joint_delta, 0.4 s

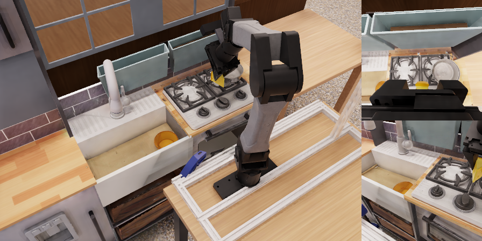R joints -24 87 63 -37 -11 -18, 316 -117 91, 52 -1 -86, -5 -100 -2, 21. Camera -318 420 812, 56 -34 -75, -52 -85 0

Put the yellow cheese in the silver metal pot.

R425624635525518536493
